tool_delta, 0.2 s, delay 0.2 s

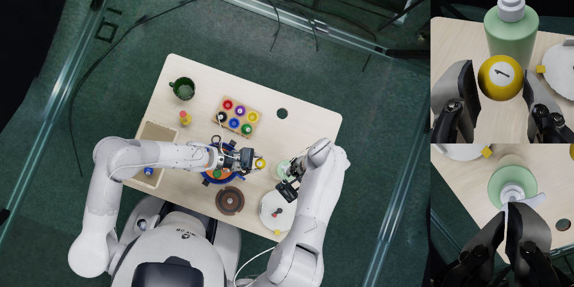R 268 1245 0, -20 97 -17, -65 1 76, 0. L 162 1327 34, 95 28 -9, -10 2 -99, 40. Camera 1535, 0 100 8, 100 0 0

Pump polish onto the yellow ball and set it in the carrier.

R500500500500500500500 L505501511498502499460
